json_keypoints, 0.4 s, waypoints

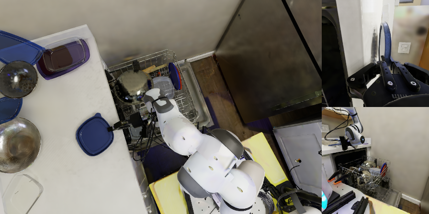R 469 410 41, 10 98 -15, 1 15 99, 14. Camera 276 224 1160, 17 -8 -98, -41 -91 0
{"arm": {"points": [457.4, 292.0, 59.5, 468.9, 407.4, 24.4, 469.4, 412.5, 57.7]}}

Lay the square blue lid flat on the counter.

{"arm": {"points": [456.2, 291.4, 59.4, 467.7, 407.6, 29.5, 468.1, 411.1, 52.2]}}
